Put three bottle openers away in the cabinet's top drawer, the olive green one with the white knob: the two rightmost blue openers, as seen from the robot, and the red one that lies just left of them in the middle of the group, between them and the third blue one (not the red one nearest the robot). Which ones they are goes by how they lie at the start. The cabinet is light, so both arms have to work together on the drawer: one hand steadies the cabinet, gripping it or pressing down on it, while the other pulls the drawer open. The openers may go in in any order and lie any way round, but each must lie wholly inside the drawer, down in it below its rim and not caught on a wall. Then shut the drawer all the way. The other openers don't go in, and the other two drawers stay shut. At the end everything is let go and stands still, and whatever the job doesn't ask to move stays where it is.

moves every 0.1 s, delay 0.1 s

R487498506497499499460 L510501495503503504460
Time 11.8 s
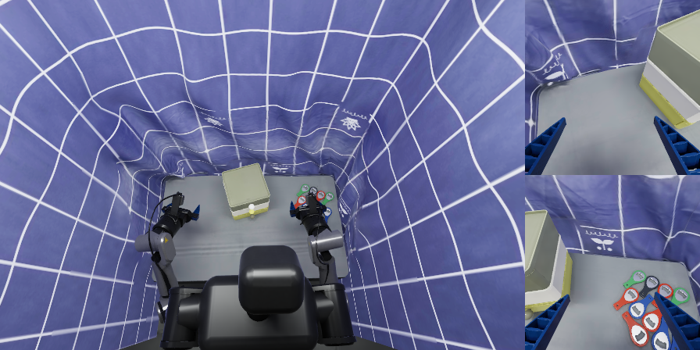C563 R553777359488557581599500515101e571772251 L417781357519558579597501476101e419771249

R473496512495498499460 L521502490505507507460
R466491516496497499473e503492542 L525505488505508507460e496498472
R466491516495498499492e507488544 L524504488505507508477e490494469
R468492516495497497500 L525506486505508509490
R470492515496497498500 L523505488505508508500
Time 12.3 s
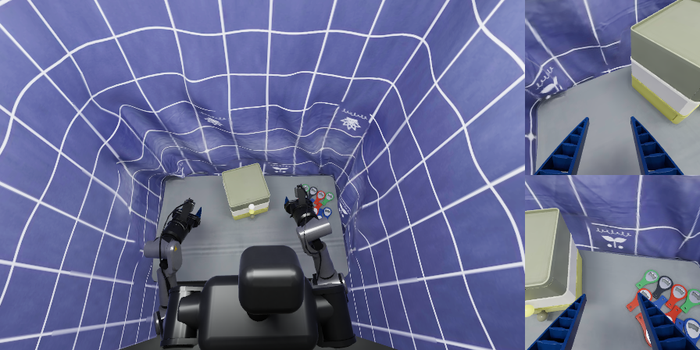C563 R539776365486565575599501517061e572768268 L427781353521553582593516466047e419771239

R474493515495497496500e546444559 L523505488505508508500
R472492516494497496500e526442559 L525504487506508509500e498494476
R479491515497497495500 L522504489504507507500e493492479
R476491515496497496500 L522505488504508508500
R470494514494497498500 L524503488507509510500
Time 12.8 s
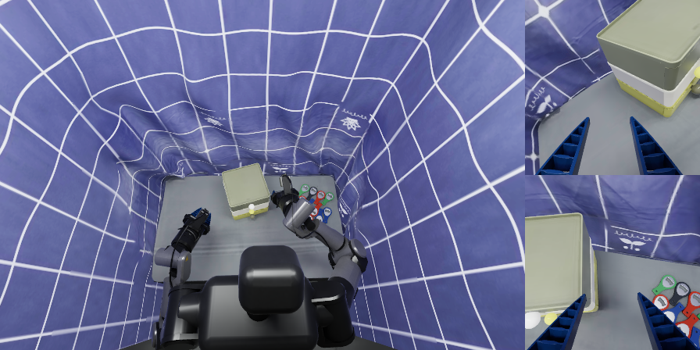C563 R525773371486573567598500521061e584747293 L439782348525548584583533456046e419769228

R478491514497498498500 L520504489504507507500
R475493512495498498500e481474525 L521504490504507507500e496494487
R471494514493498498500e474470527 L525503491507509510500e495492486
R478492512496498499500 L519505492504507507500
R479493510496498498500 L519504494504507507500
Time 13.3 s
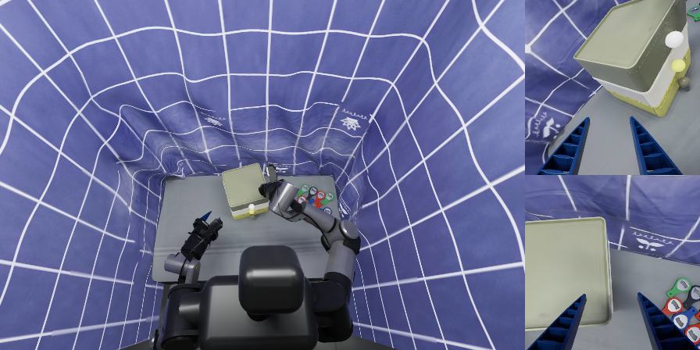C563 R512771378486580559597500524061e574733307 L450784343530543585570551450046e419766221

R474495512493498498500 L525503494508510511500
R468496513492497498500e466469519 L530505494508512512500
R471499513492498498500e467466516 L528507496507511512500
R480506512493498497500 L527506499508511512500
R483514508492497498500 L527505501508512511500
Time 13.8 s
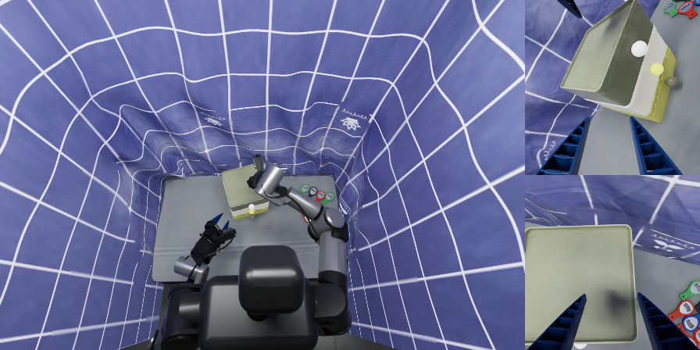C563 R500770383486587547596500529061e560723314 L462785341537538585548570447046e419765219

R490521504495499499500 L524504503508512511500
R494521503e493497501 L523504505508512512500
R497522501e498498501 L522504505508511512500
R501518502 L521503506509511512500
R500515502 L518503506509512512500
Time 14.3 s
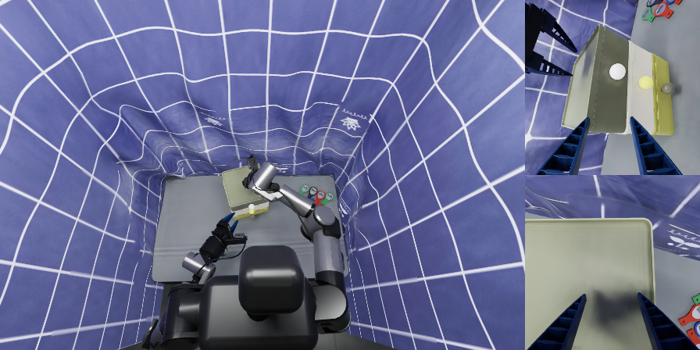C563 R495780385486590542595500530061e553721315 L474787343547534581520585452046e414766226

R498515500 L517503507508512512500
R499511500 L515503507508511513500e491500521
R499508500e499496501 L514502506509511512500e493500518
R500505500e500494502 L509502504505507506500
R502503501 L506502504504506506500
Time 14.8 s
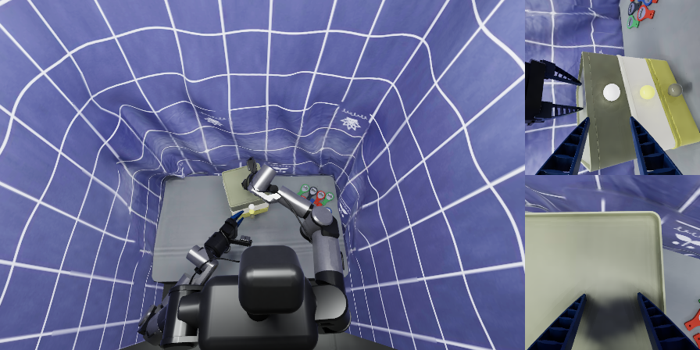C563 R494785385486590542595501530061e552722314 L481789346555533577493593464046e409765236

R503504500 L507501503505507508500
R502505500 L507501503505507508500
R502505499 L504500502503504504500
R503505499 L503501502504505505500
R503505498 L504501502505507508500
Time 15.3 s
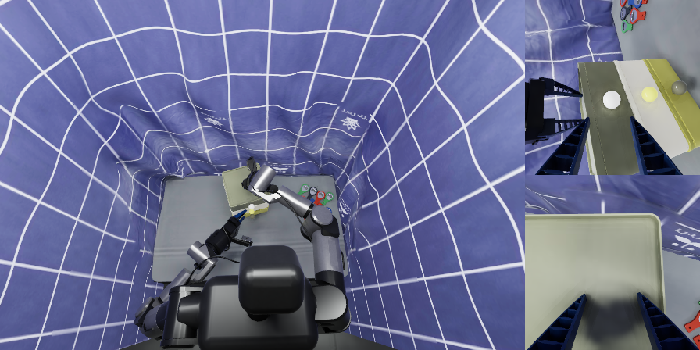C563 R494785386486589542595501530061e552721315 L484789347559534573480594473046e405763242

R502505498e501494501 L505501503506508508500
R502505498e501494501 L505501502507509509500
R503505498 L504502502508511512500
R503505498 L502500501505507508500
R503505498 L500500501501502502500
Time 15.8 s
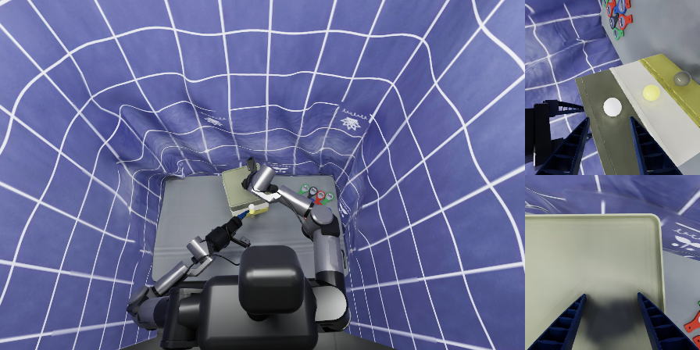C563 R494785386486589543595500531061e552719315 L486790348564536568462592488046e399759250

R503505498
R503505498
R503505498
R503505498
R503505498
R503505498
R503505498
R503505498
R503505498
R503505498
R503505498
R503505498 L505506512
R503505498 L510511524
R503505498 L513509523
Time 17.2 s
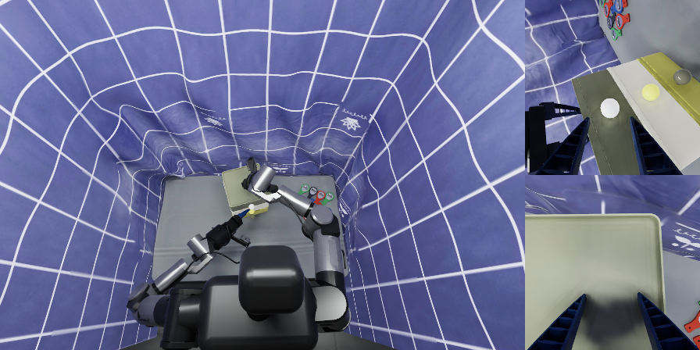C563 R494785386486589543595500531061e552719315 L487792352564536567461591488046e399758254

R503505498 L513506516
R503505498 L511504510
R503505498 L508502507
R503505498 L504501503501500500460
R503505498 L502500501501500500460
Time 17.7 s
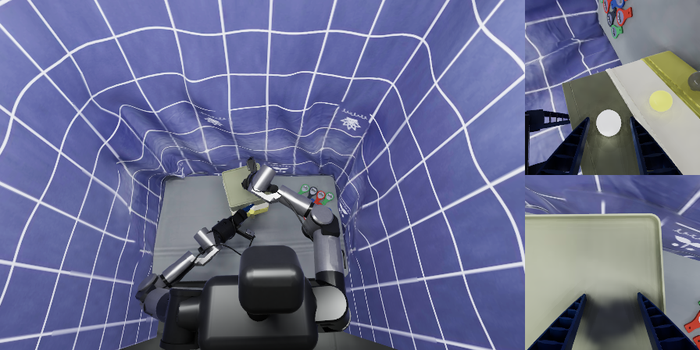C563 R494785386486589543595500531061e552719315 L492795358564536568461591489039e404761261

R503505498 L501500500500500500468
R502505498 L501500500500500500474
R502505498 L501500500500500500473
R503505498 L501500500500500500473
R503505498 L502500496
R502505498 L503500492
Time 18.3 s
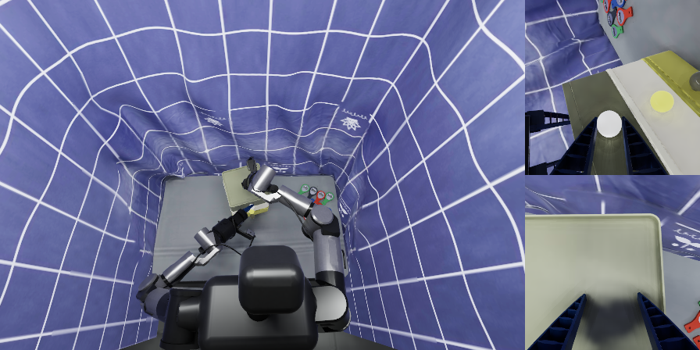C563 R494785386486589543595500531061e553719315 L492795358564536568461591489027e404761260

R502505498 L507500479499502500490
R503505498 L510500468498504500490
R502505498 L511500463498506499490
R502505498 L507500477499504499490
R502505498 L507501477498503499490
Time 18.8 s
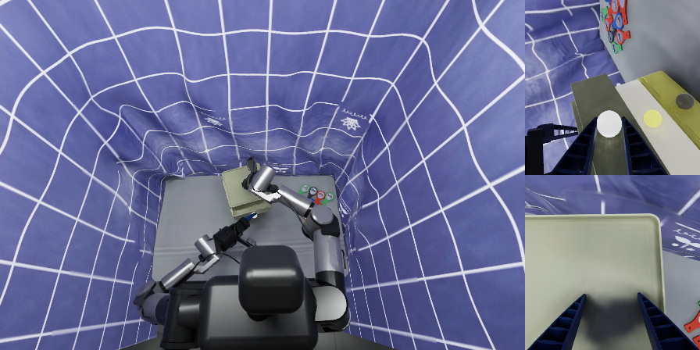C563 R494785386486589543595500531061e553719315 L496795347568537563461591489027e403761254

R502505498 L509501469498505500490
R502505498 L510500465497505499490
R502505498 L507500476498503500490
R502505498 L505501481499503500490
R502505498 L505501482499503499490
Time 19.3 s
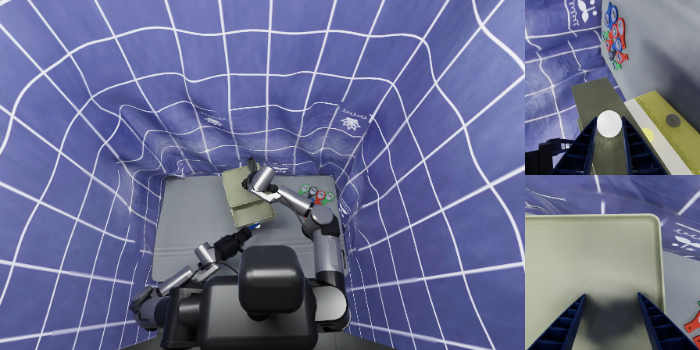C563 R494785386486589543595500530061e552719315 L499795334572538558461591489027e400760249

R502505498 L505501482499503499490
R502505498 L504501485
R503505498 L503500487499502500490
R503505498 L502501490
R502505498 L502501492
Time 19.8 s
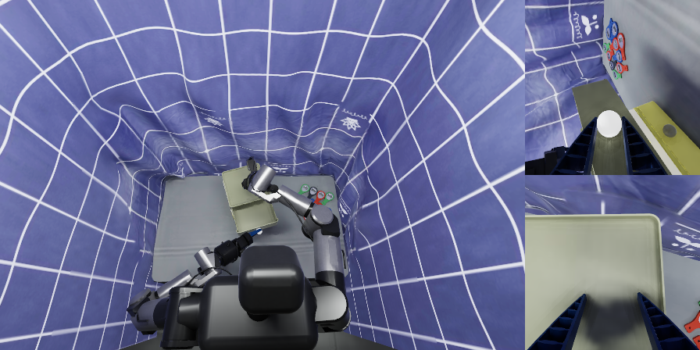C563 R494785386486589543595500530061e552719315 L501795327575538554461592489027e399759246

R502505498 L502501492499501500490
R503505498 L502501493
R503505498 L502501493499502500490
R502505498 L502500492
R502505498 L501501494e501501495
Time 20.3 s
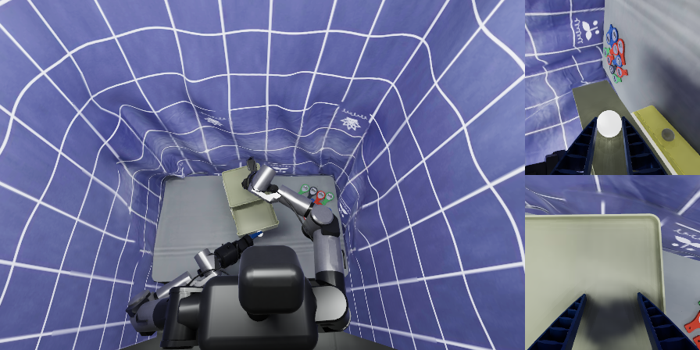C563 R494785386486589543595500530061e552719315 L502795324576538553461592489027e398758246

R503505498 L500501497
R503505498
R503505498
R502505498
R502505498
R503505498
R503505498
R503505498
R502505498
R502505498
R503505498
R503505498
R503505498
R506483497
R511461496
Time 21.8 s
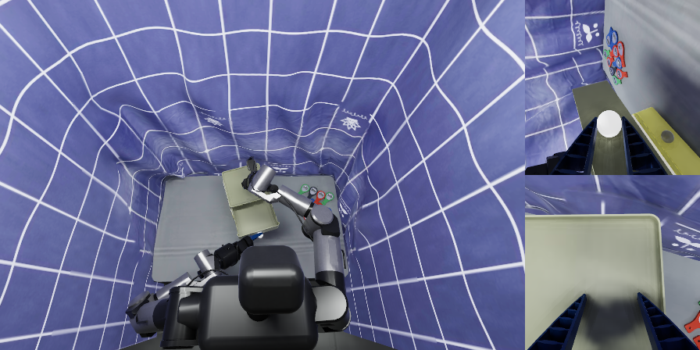C563 R494785385486590542595500530061e554719315 L502795323576538552461592489027e399759244

R520463499501502500500
R530481498501503500500
R536494494500504500500
R536499494500505500500
R536503494499505500500e532493494
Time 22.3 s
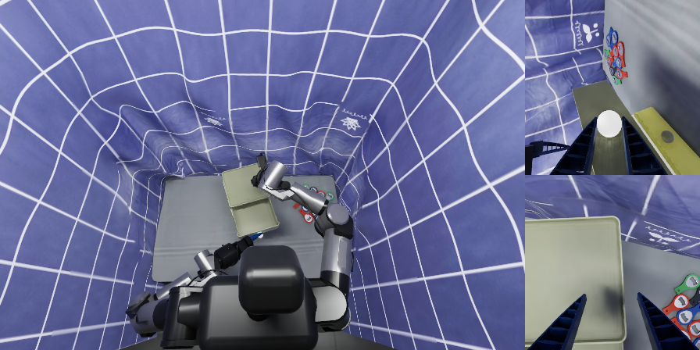C563 R507773383489590543597500526061e565714315 L502795323576538552461592489027e399759244

R538505494499505500500e532493492
R526502497
R523505495500503500500
R529508494500504500500
R538509494500505500500
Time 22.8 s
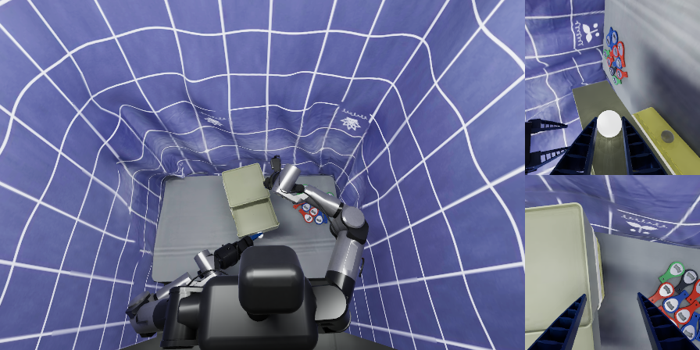C563 R522775381492590543598500519061e578712311 L502795323576538552461592489027e399759244

R523505496
R523507496500503500500
R528510495500504500500
R536514494500506499500
R522509496500504500500
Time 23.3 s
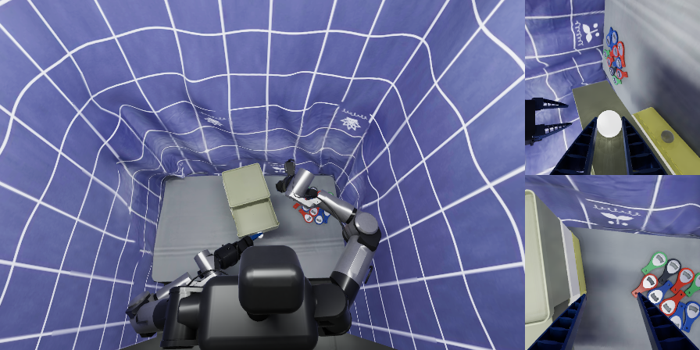C563 R537780378495590543599500512061e588713306 L502795323576538552461592489027e399759244

R521512496499503500500
R527516495500504500500
R534520494500506500500
R521514495499504500500
R521515495499504499500
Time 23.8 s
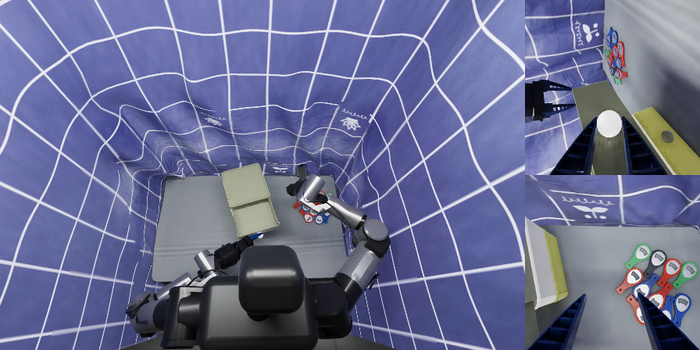C563 R549786376498590544600500504061e596715301 L502795323576538552461592489027e399759244

R525518495500505500500
R532524493499506500500
R521516495499504499500e507515490
R521516495499505499500e506518489
R522519495500506501500
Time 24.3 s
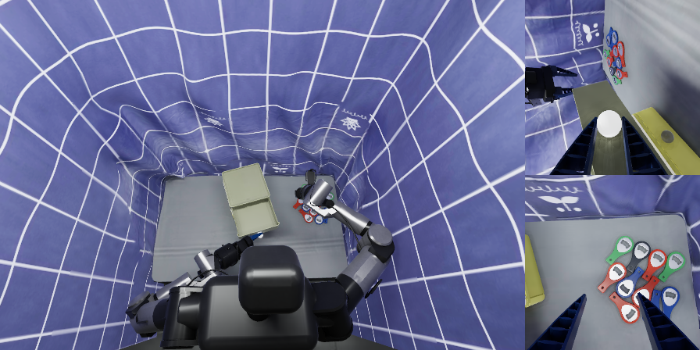C563 R561794374502590543600499496061e600719296 L502795323576538552461592489027e399759244

R530524493499507500500
R522515496500505500500
R521515496500505500500e505515489
R526519495500507500500e504519487
R530525492499509500500
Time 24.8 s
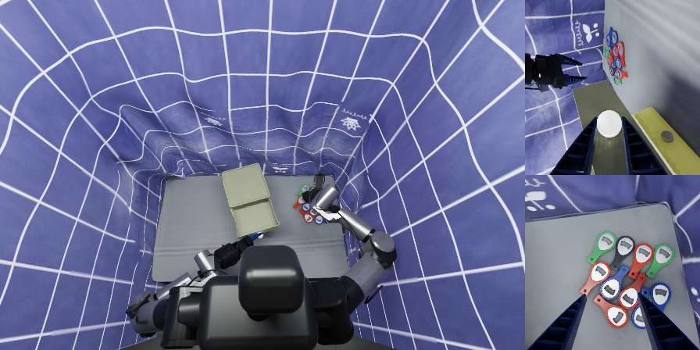C563 R572802373506590544599500487061e603725291 L502795323576538552461592489027e399759244

R518516495499505500500
R518515496499505500500
R525518496500508501500e500519488
R532523493499510500500e500524485
R518517493499507501500
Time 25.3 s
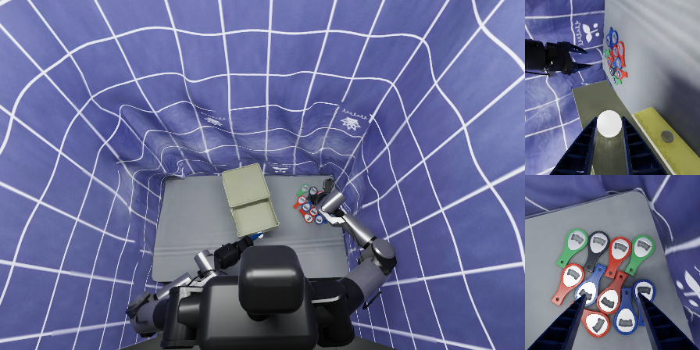C563 R584811371511590542597500475061e604731286 L502795323576538552461592489027e399759244

R518517494499508500500
R521518496500510500500
R523520494500510500500e494521491
R517515496500507500500e492522491
R511516495499508501500
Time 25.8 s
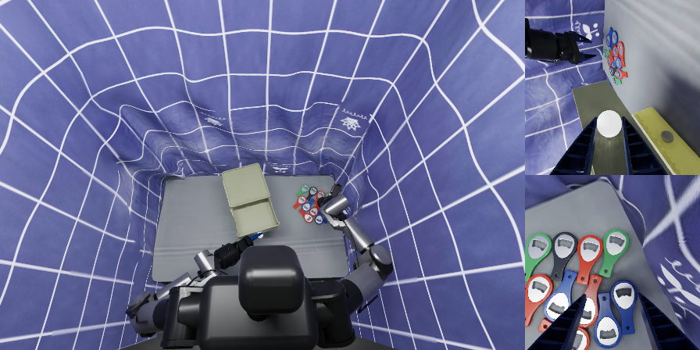C563 R595820368518590540592500461061e603738282 L502795323576538552461592489027e399759244

R509515497499507501500
R506513498500506500500
R505509499500505500500e488518495
R503508498500503500500e487520494
R503509497500504502500
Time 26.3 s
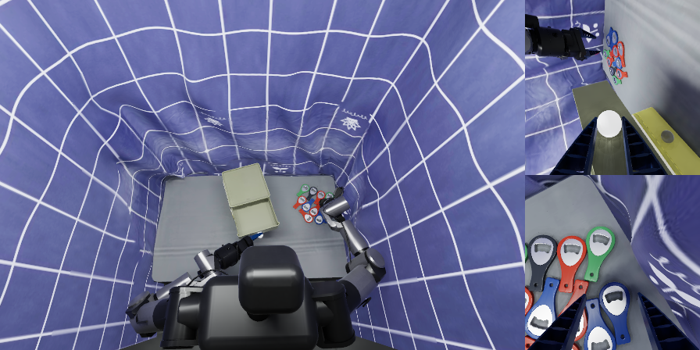C563 R599825368522590538588499452061e599745281 L502795323576538552461592489027e399759244

R503508497499504501500
R503506499500504500500
R502505500e488513498
R502504500500502500500e487514497
R500505498499503502500
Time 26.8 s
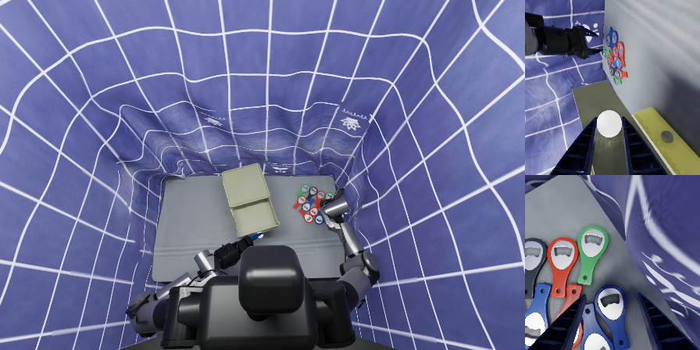C563 R600828367523590537585500447061e595750280 L502795323576538552461592489027e399759244

R500502499
hold
hold
hold
R498503500496500502500
R496507499493500505500
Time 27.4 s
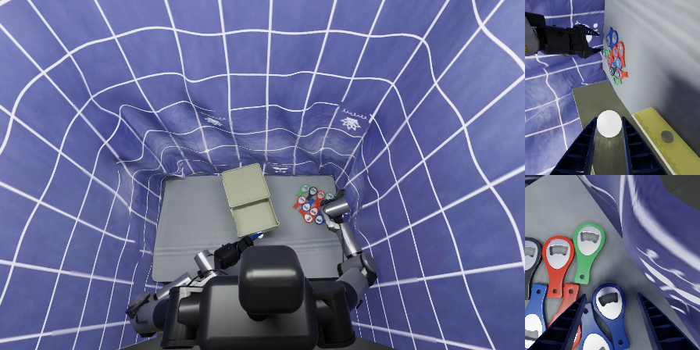C563 R600830366522591535584500446061e593751280 L502795323576538552461592489027e399759244

R497507501492500506500
R497507500491500506500
R498506502495501503500
R499506502
R500509500
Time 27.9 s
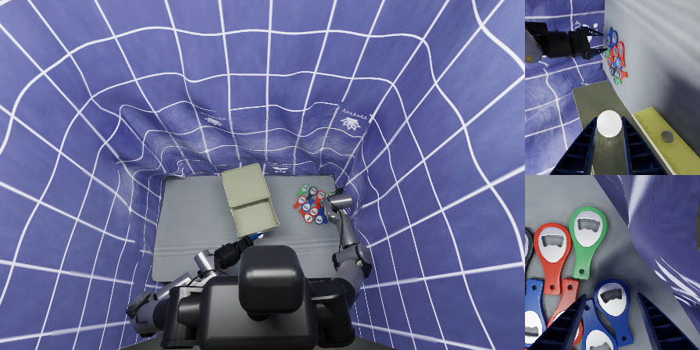C563 R599833366515596524584500446061e589748288 L502795323576538552461592489027e399759244

R501510500
R500508500
R500506500
R501503500500499500460
R501501500500500500460
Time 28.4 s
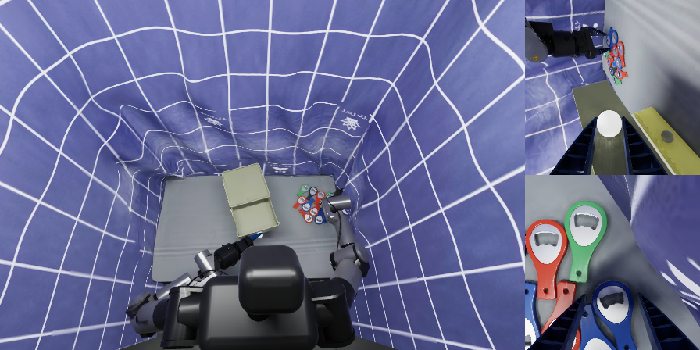C563 R599837366515596524584500446055e587749289 L502795323576538552461592489027e399759244

R500500500500500500460
R501500500500500500460
R501500500500500500460
R501494500
R501487500
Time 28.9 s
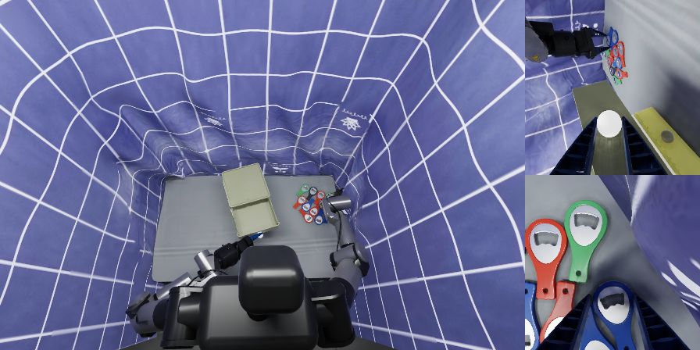C563 R598837366514596523584500446049e588749289 L502795323576538552461592489027e399759244

R496469499
R490455497
R493469500
R500491500
R503501497
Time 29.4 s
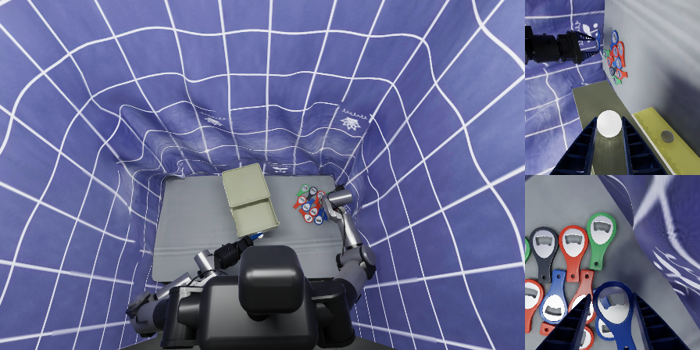C563 R595823366514596524584501446049e592747287 L502795323576538552461592489027e399759244

R502500499
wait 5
R482486496500493499490
R461472493500485499490
R450466494500481500490
R453467492500482500490
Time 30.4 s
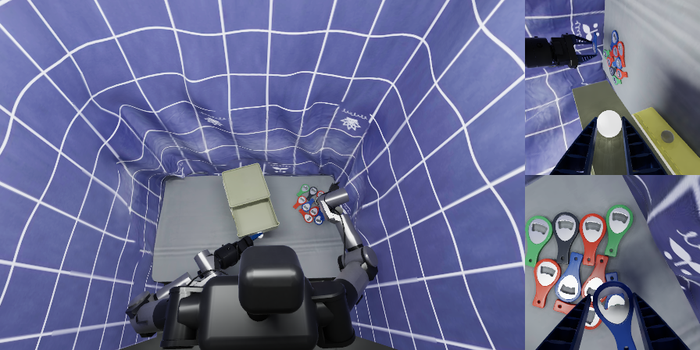C563 R586816364512596525591500458049e594746286 L502795323576538552461592489027e399759244

R453466494501482500490e508483508
R452465494501482500490e512470514
R454464495501481499490
R454464495501481499490
R452465494501482499490e499465522
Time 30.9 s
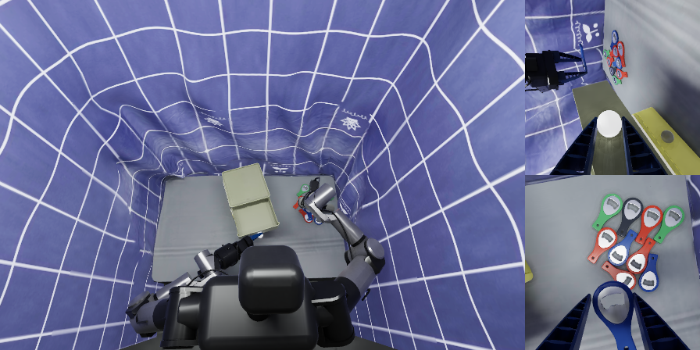C563 R561799360502596527599501488049e597736291 L502795323576538552461592489027e399759244

R453466495501482499490
R459472497501481499490
R464479497501482500490
R474487496501487500490
R474489496501490500490e492483511
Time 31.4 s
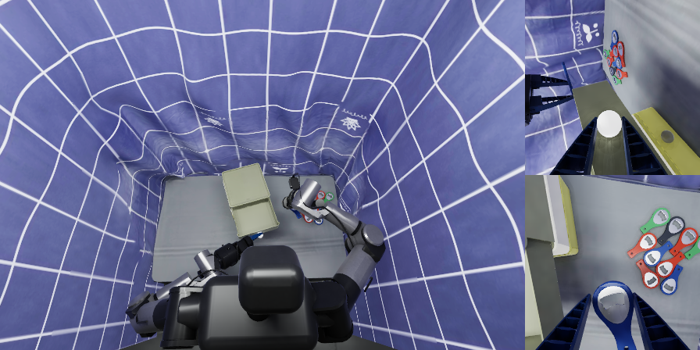C563 R541786357495596527598500519049e594725300 L502795323576538552461592489027e399759244

R468490495500490500490e488481514
R469488497501490499490
R467491496501492500490
R465493494500493500490
R463494494500493500490e478486515
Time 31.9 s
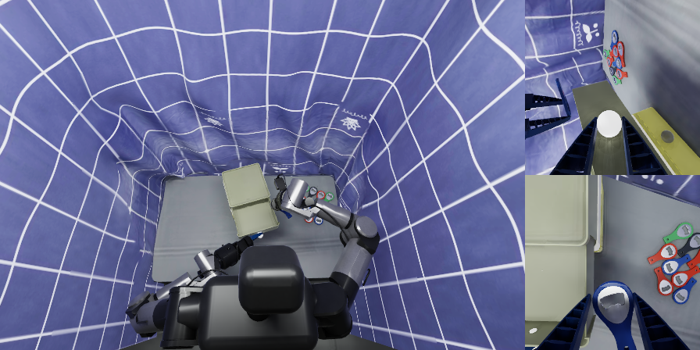C563 R525781354491596526594500534049e587719306 L502795323576538552461592489027e399759244

R473495496500495500490e485481511
R475496497501495499490
R468498496500494500490
R462499494500493500490
R475499496500495500490e483485508
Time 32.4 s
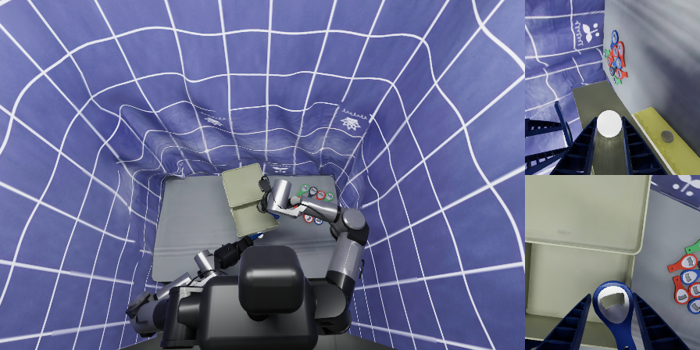C563 R510779352488596525590500543049e577715311 L502795323576538552461592489027e399759244

R480512497500496500490e487487506
R483523500501497499490
R480528496500497499490
R487518496
R496517498
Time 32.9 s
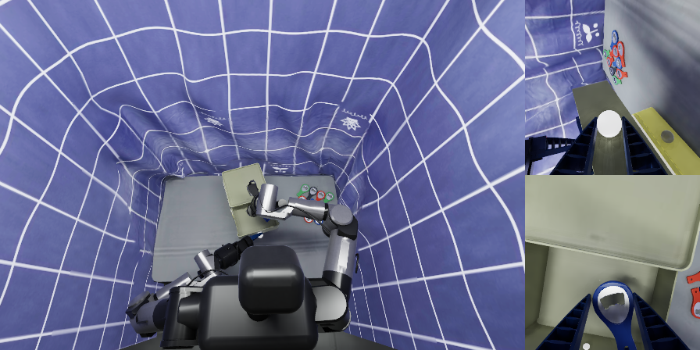C563 R499787350487596524588500548049e569714314 L502795323576538552461592489027e399759244

R499519500e499500500
R500520498e499500500
R501515500
R500512501
R499511499
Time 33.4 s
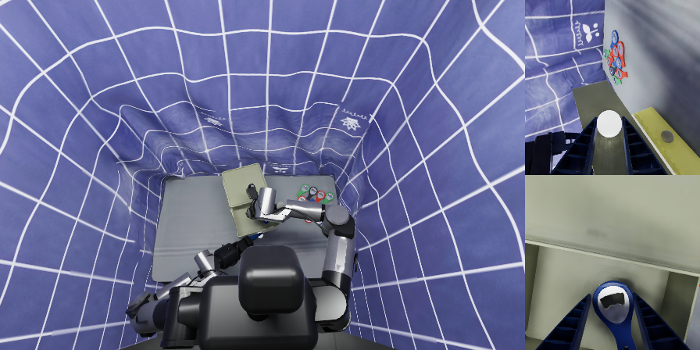C563 R499795350487596524588500548049e568716314 L502795323576538552461592489027e399759244

R499509499
R499508499
R500508499
R499508499
R499508499
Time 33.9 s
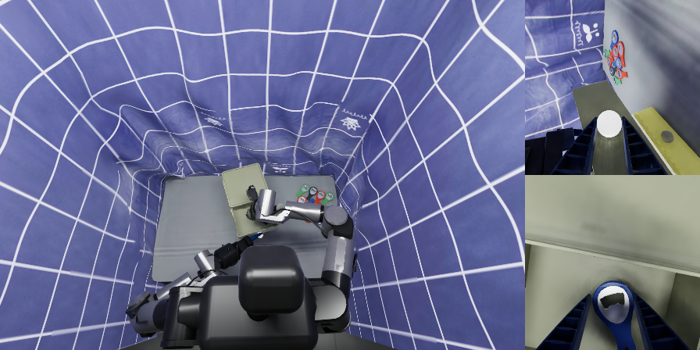C563 R499798350487596524588500548049e567718314 L502795323576538552461592489027e399759244

R499505499
R500503499
hold
hold
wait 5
R499500500500500500514
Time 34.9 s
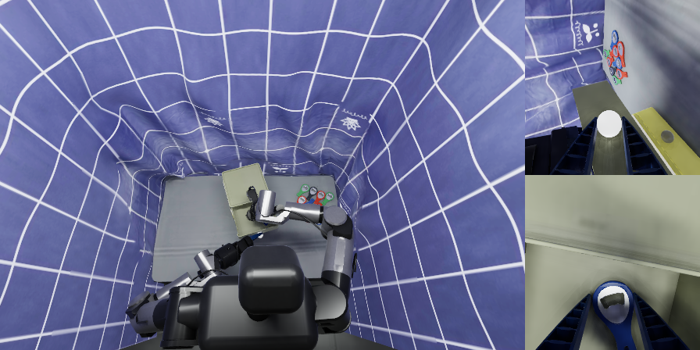C563 R499800350487596524588500548049e567719314 L502795323576538552461592489027e399759244

R499500500500500500510
R500500500500500500508
hold
hold
hold
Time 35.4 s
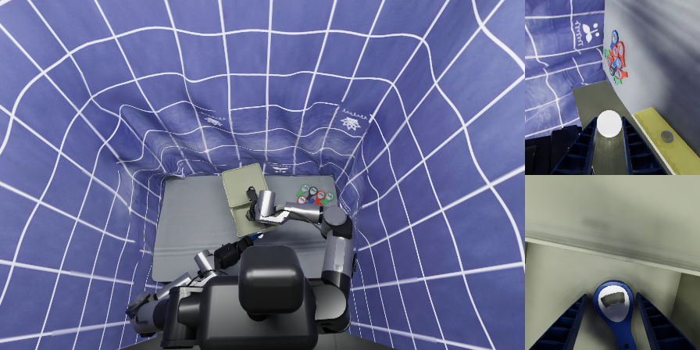C563 R498800350487596524587500549059e568718314 L502795323576538552461592489027e399759244

R501475501
R501451501
R513444505
R528453504
R537476504501502500500
R536492503
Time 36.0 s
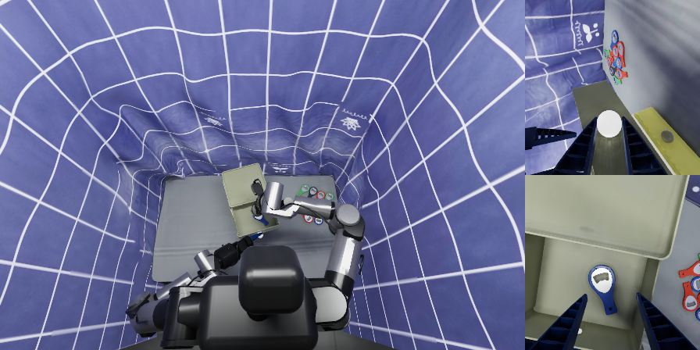C563 R506781350487596524588500548059e575709313 L502795323576538552461592489027e399759244

R537501500499502500500e530488488
R525501500e519486491
R526503502
R531505501500501500500
R538508500499503499500
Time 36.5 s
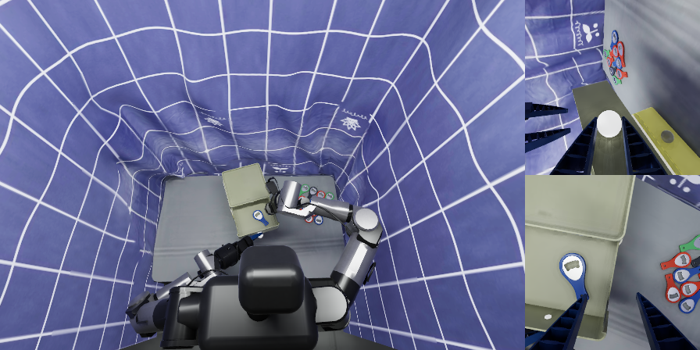C563 R521781351487596524588500547059e587704307 L502795323576538552461592489027e399759244

R526506499
R524510499
R528514500499502500500
R536517500499503500500
R524511500
